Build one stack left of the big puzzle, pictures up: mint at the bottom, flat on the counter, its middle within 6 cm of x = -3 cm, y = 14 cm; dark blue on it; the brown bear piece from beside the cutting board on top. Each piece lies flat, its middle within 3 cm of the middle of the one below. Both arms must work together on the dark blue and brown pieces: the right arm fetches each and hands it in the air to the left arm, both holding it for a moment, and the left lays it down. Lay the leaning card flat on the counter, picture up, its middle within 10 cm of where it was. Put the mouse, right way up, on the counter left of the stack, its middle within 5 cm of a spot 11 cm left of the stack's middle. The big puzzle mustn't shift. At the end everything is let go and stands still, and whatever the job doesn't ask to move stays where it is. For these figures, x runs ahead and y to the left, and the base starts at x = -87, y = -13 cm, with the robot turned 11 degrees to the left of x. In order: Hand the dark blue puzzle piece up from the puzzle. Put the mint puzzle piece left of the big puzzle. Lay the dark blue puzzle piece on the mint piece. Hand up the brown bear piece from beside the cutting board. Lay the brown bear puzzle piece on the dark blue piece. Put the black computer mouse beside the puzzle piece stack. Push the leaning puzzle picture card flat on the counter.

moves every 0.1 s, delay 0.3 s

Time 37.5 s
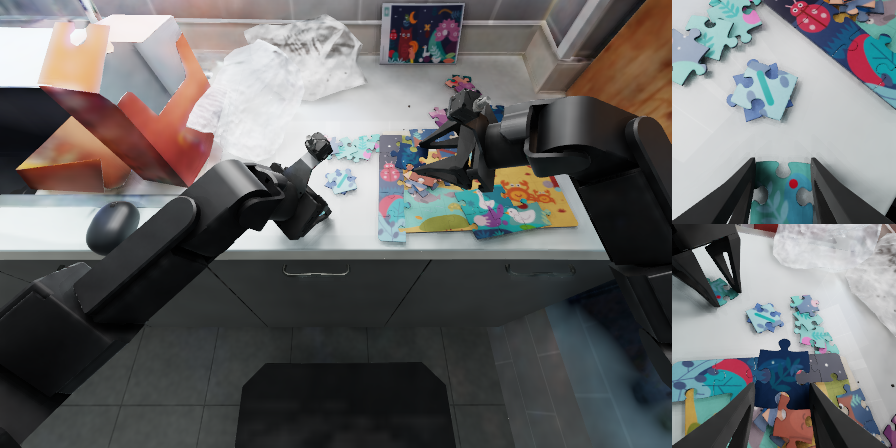C561 R527582328427560532518471594041e608578259 L491602319549577541565499424041e403583257

R493483498504492500500 L501498501
R496485499505494500500 L500498500
R496487498504494500500
R494486498504493499500
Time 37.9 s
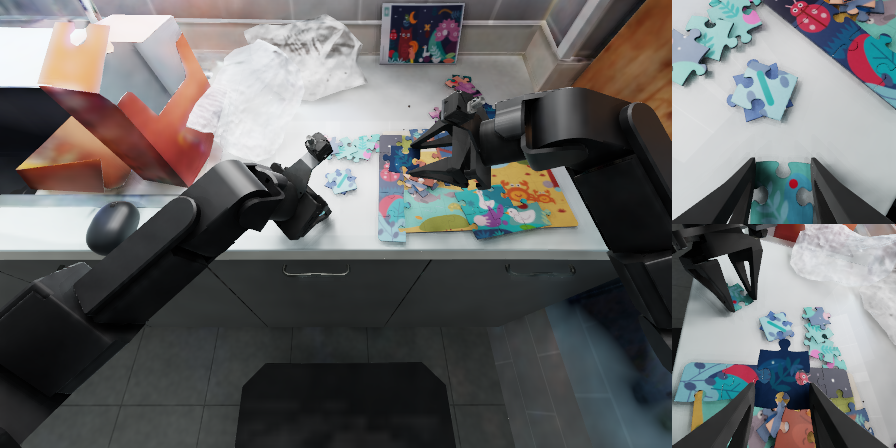C561 R524581326425560526508470595041e608576262 L491602319549577541565500424041e403583257

R493484499504493500500
R496484500504496500500
R497487501503498501500
R498487500503498501500
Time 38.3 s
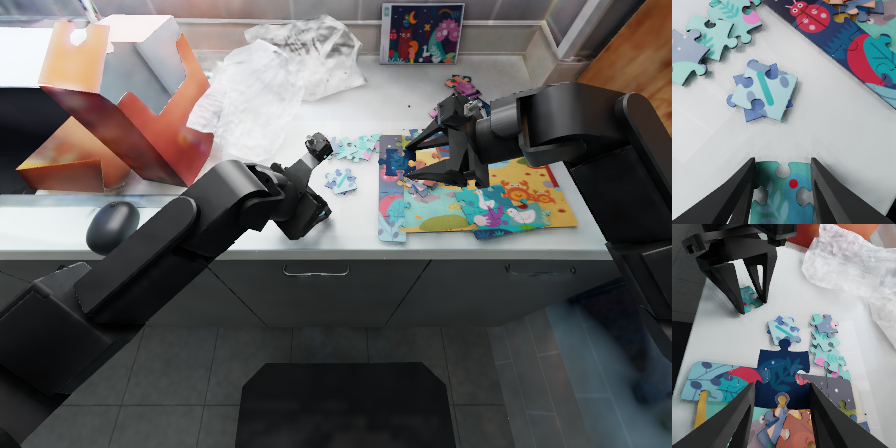C561 R523580324424561521500468595041e608575264 L491602319549577541565500424041e403583257

R498487501503499501500
R498486501503499501500
R498486501504499501500
R499490500503499501500
R500493499
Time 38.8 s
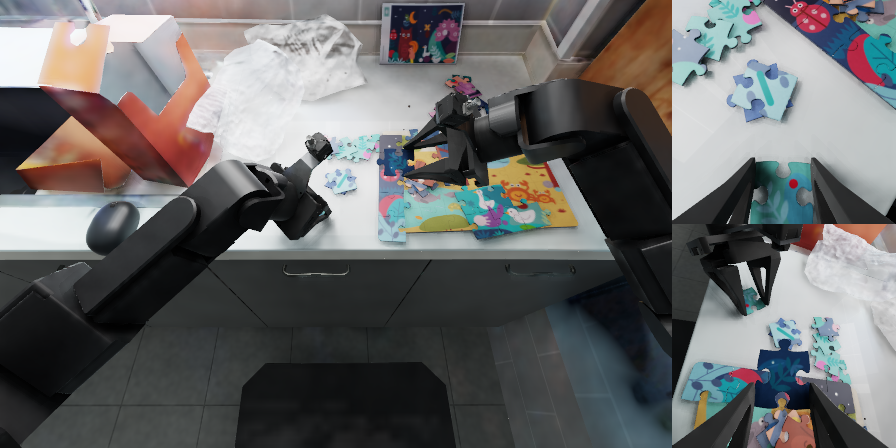C561 R522580324423561520500468595041e608574265 L491602319549577541565500424041e403583257

R501495500
R501496500
R500497499
hold
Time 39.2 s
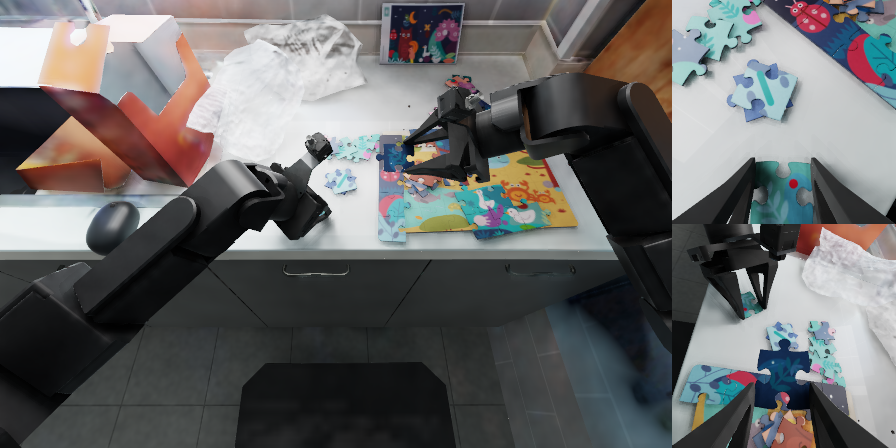C561 R522578325423560521500467594041e608573266 L491602319549577541565500424041e403583257

hold
hold
hold
L500499500500500500514
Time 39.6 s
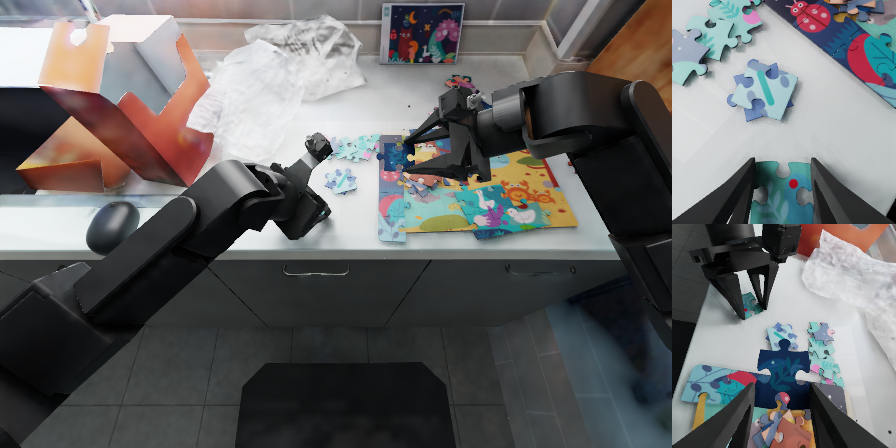C561 R522578324423560521499466594041e609573266 L491602319549577541565500424041e403582257

L500499500500500500508
hold
hold
hold
hold
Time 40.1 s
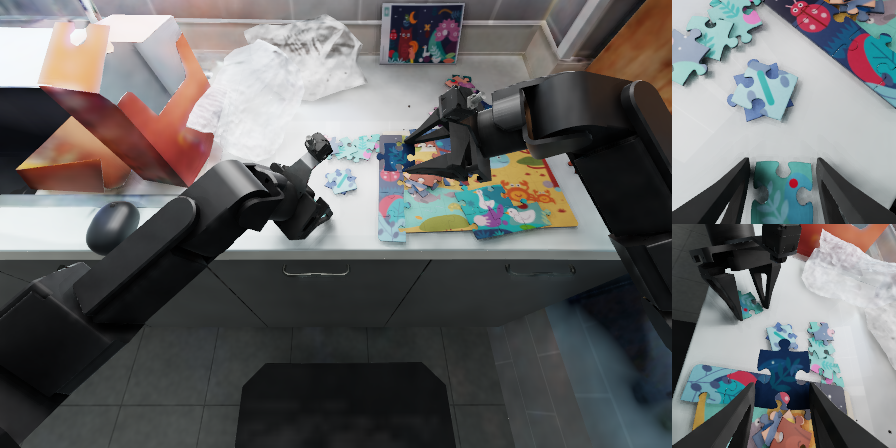C561 R522577324423560521499466594041e609573266 L490602319549577541565500424049e403582257

L501498500500500500509
L501496501500500500509
L502489501500500500509
L504482502
L509474503504505498505
L512470504506509497500
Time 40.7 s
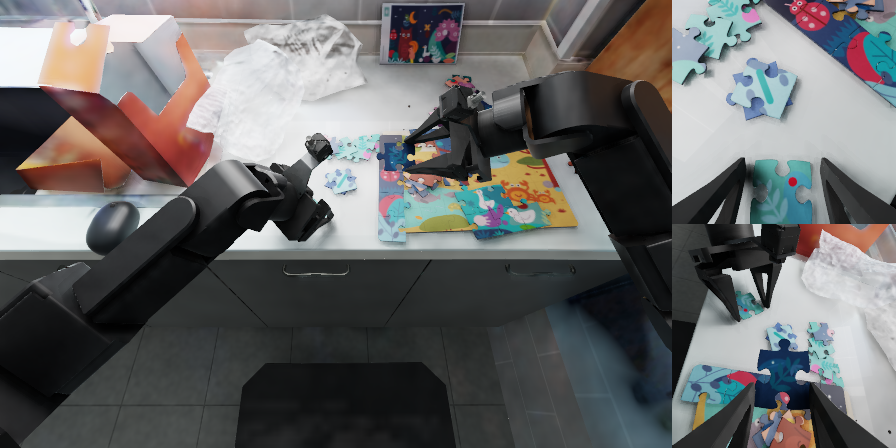C561 R522577324423560521499466594041e609573266 L490602319548578540565500424058e403582257

L512475506507512498500
L514480506509515498500
L512487507509515498500
L511494508507514499500
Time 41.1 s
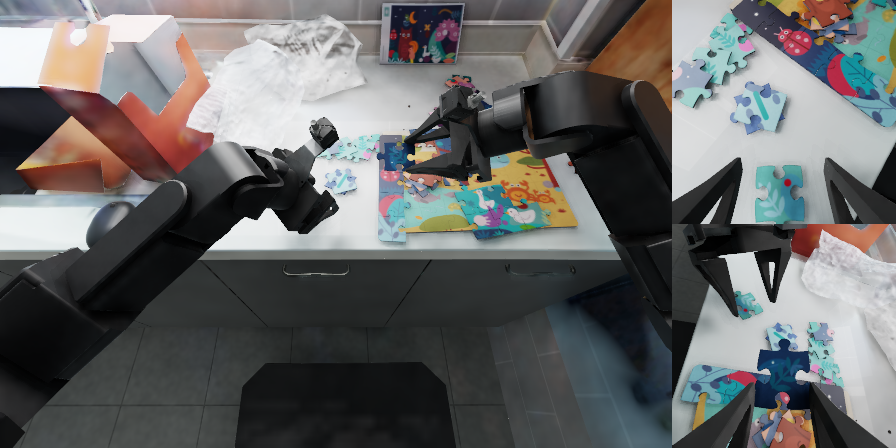C561 R522577324423560521499466594041e609573266 L495591320557572540552506415062e403579262

L511495508507514500500
L512493509508514500500
L512493509507514500500
L513494509507514500500
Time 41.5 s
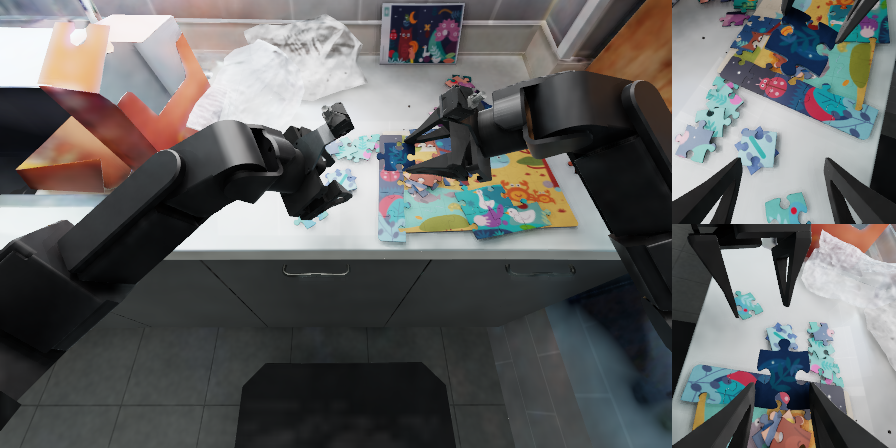C561 R522577324423560521499466594041e609573266 L500586321567566535534516407062e402574268

L514493509508514499500
L514493509508514500500
L513495509506511500500
L512495509505508500500
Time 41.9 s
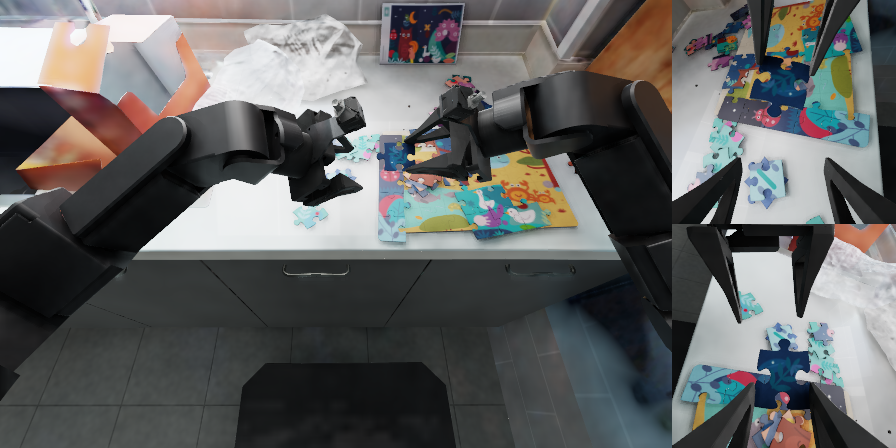C561 R522577324423560521499466594041e609573266 L506581323576560526510529405062e403569276

L506501505502504501500
L504502504
L503503502
L503502502
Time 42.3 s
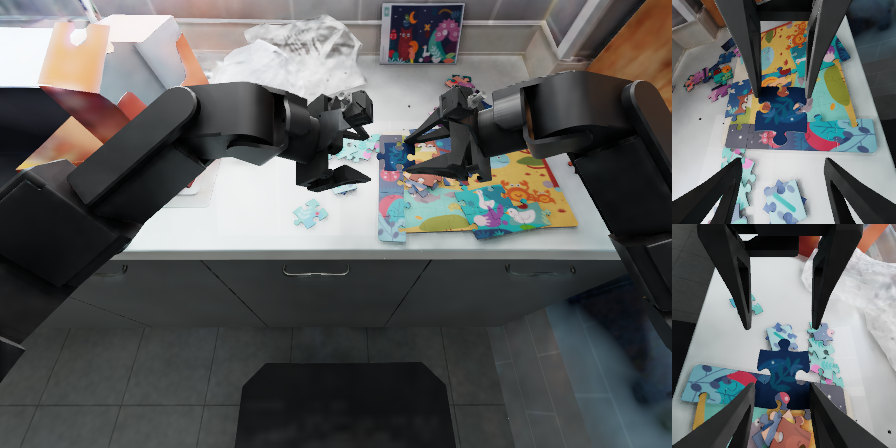C561 R522577324423560521499466594041e609573266 L509579325579558522501534406062e404566280

L503502502
L503502502
L503501501
L502500501
hold
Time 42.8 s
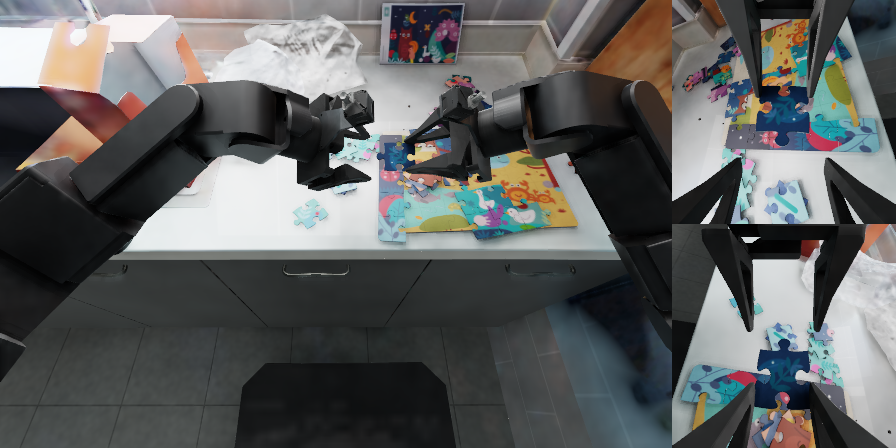C561 R522577324423560521499466594041e609573266 L509580325578558522501534406062e405566280

hold
hold
hold
L506499499
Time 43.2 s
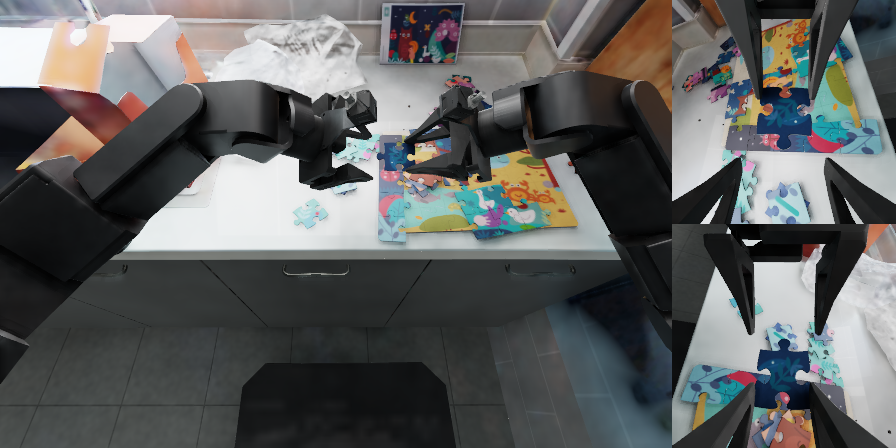C561 R522577324423560521499466594041e609573266 L509580325578558522501534406062e406566281

L510498499
L510498498
L507498499
L506499500
L508499499
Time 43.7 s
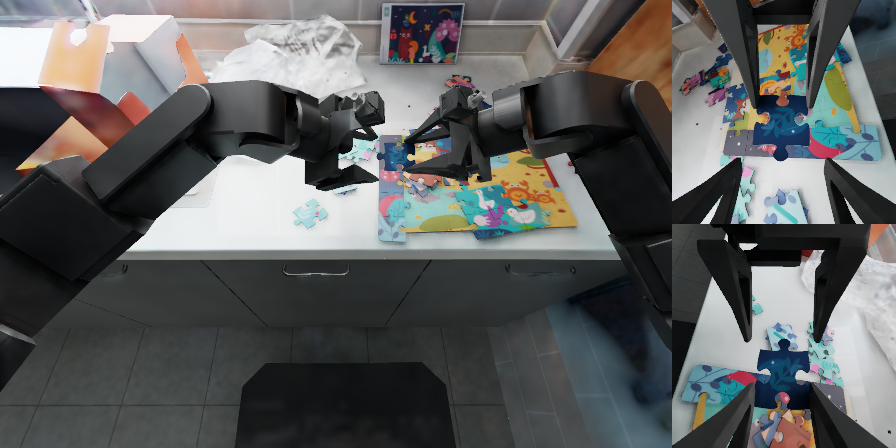C561 R522577324423560521499466594041e609573266 L513579325579558521500534406062e408567282

L506499500
L505500500
L505499501
L506499500
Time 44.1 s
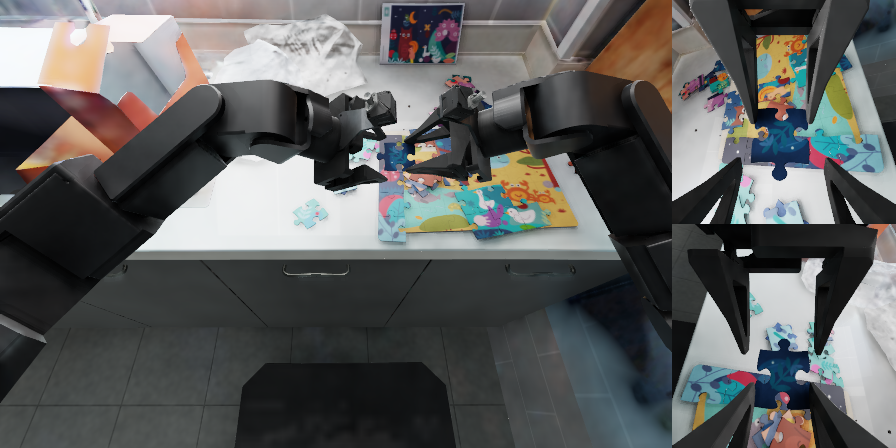C561 R522577324423560521499466594041e609573266 L515579324579558521499534406062e410567283

L503499500
hold
L499500501500500500495
L499500501500500500495
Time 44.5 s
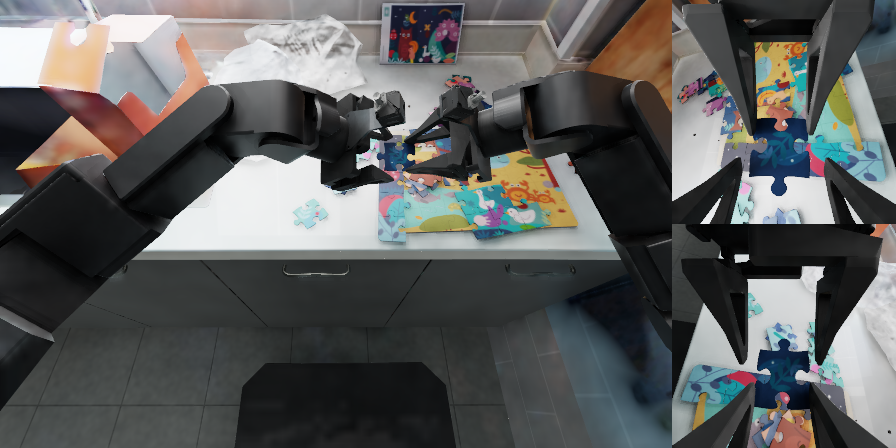C561 R522577324423560521499466594041e609573266 L517579324579558521500534406062e411568283

L499500501500499500492
L499499501500499500492
L499499499500500500492
L500499499500500500492
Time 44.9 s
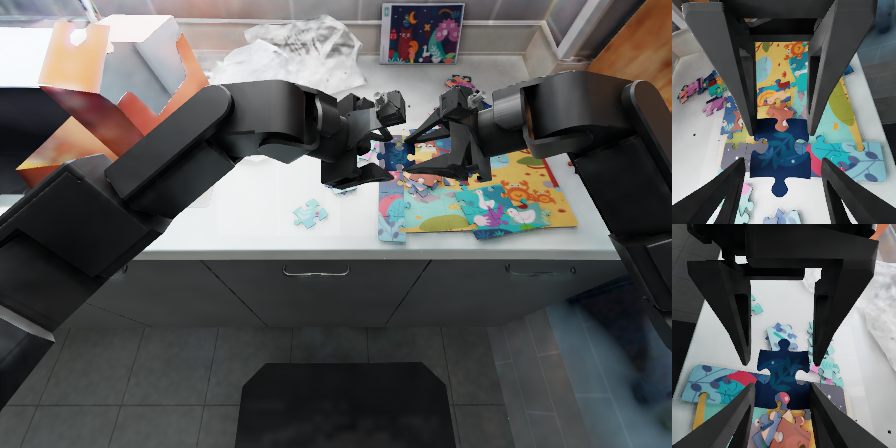C561 R522577324423560521499466594041e609573266 L517579325578558521500534406055e411568284

L500499499500500500492
L500499499500500500492
L500500500500500500492
L499500499500500500492
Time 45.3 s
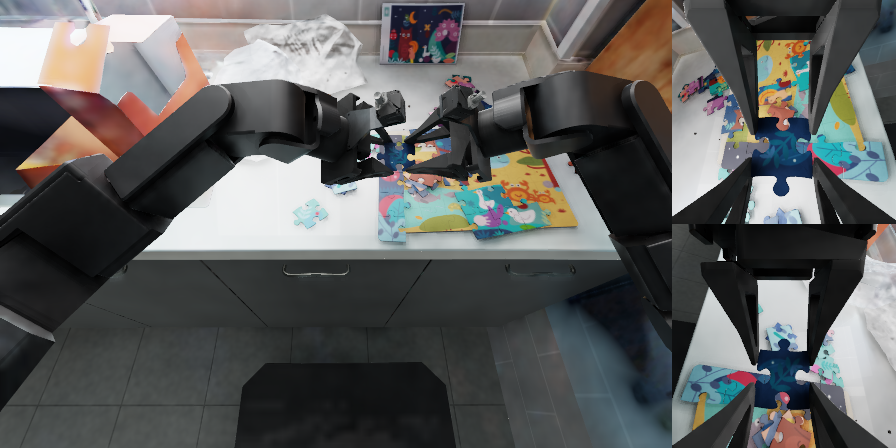C561 R522577324423560521499466594041e609573266 L517579325578558522500534406042e411568284

L500500500500500500495
L500499499500500500506
hold
hold
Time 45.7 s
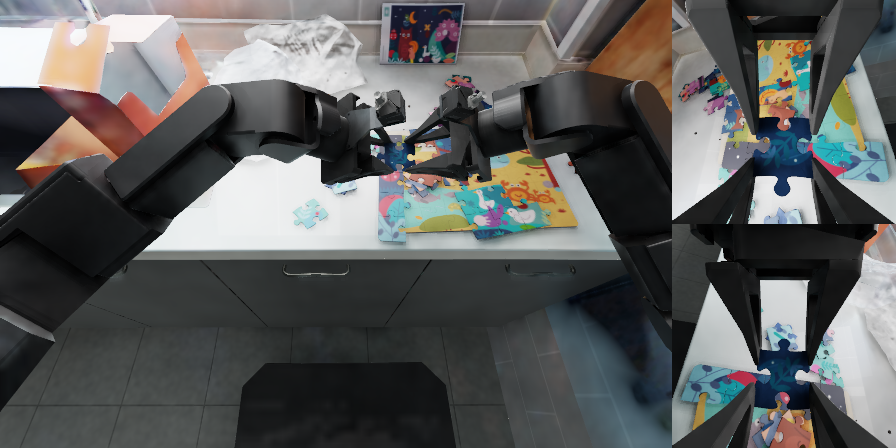C561 R522577324423560521499466594041e609573266 L517579325578558522500534406041e411568284

hold
hold
R500500501500500500522
R500500501500500499522
R500500501500500499514
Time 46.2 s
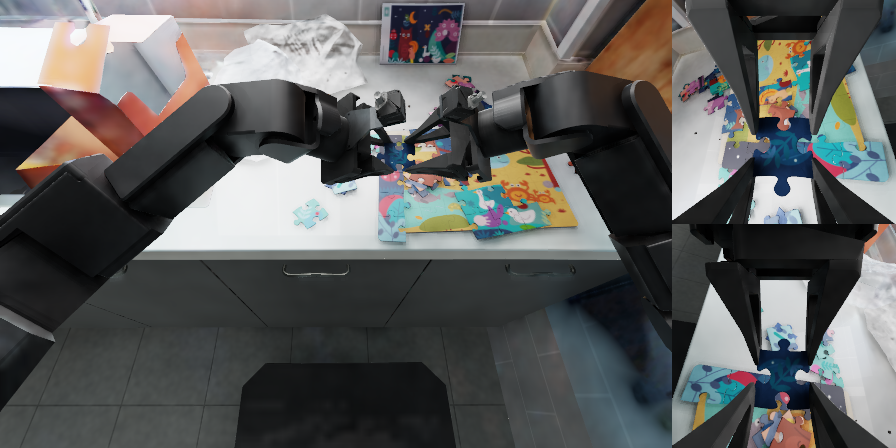C561 R522577324423560521499466594041e609573266 L517579325578559522500534406041e411568284

hold
hold
hold
hold
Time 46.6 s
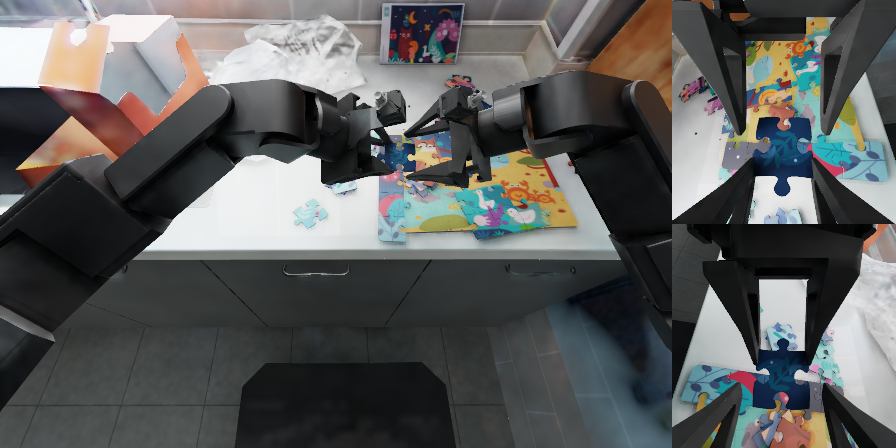C561 R522577324423560521499466594062e609573266 L517579325578559522500534406041e411568284

R508500500 L492500500
R516499500500501500500 L484501499499499499500
R527500503499506501500 L473504498497495499500
R533500504498510502500 L466508496494491499500
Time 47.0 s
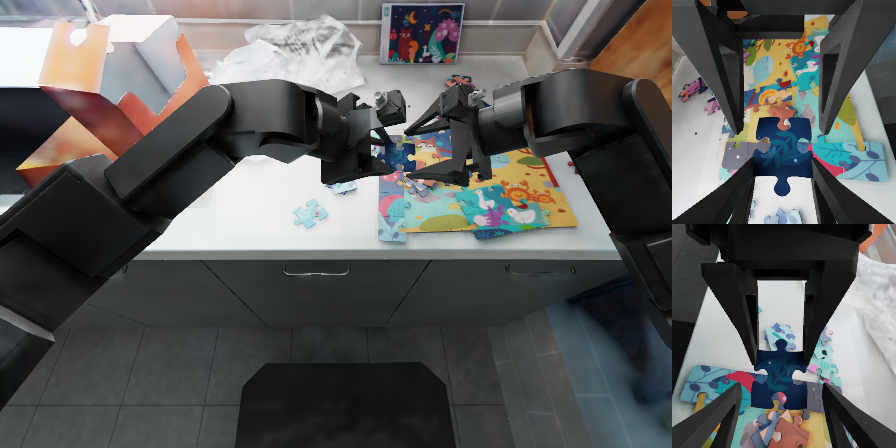C561 R523577324423560521498466594062e610572265 L517579325579558521500534406041e409568282

R533505501497514502500 L467510492492487498500
R529507500497517503500 L471509491491485497500
R525506499498517503500 L475509487491485496500
R525506500498517503500 L474510487491485497500
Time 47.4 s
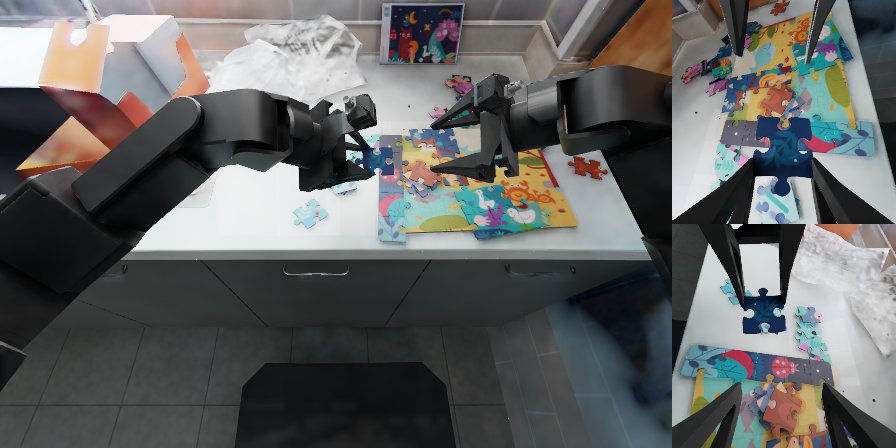C561 R535576327425559530512467594062e615571259 L505582324576559527512528405041e403569275

R526505501498518503500 L474510486491485497500
R527506501498518502500 L473509488491484497500
R526506499498517502500 L476509488491485496500
R527505500498517502500 L477510489492485497500
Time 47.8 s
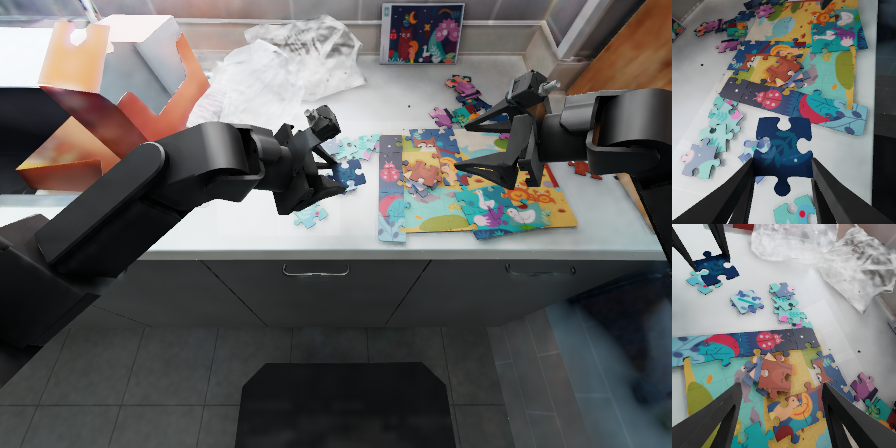C561 R545577329432556547538473588062e618574247 L496586320571560536535515407041e396573263

R527506500498518502500 L481514490493488498500
R526506501498518502500 L485517492495492498500
R524506500498517503500 L488521496497495499500
R521505501498517503500 L489524499
